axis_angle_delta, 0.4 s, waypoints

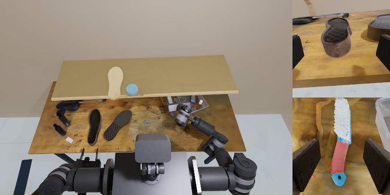R 548 -191 80, 58 9 -81, 16 -99 0, 49. L 225 380 46, 99 1 -13, 0 -100 -8, 81. Camera -117 23 1190, 55 -1 -83, -1 -100 0

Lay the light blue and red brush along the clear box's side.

done
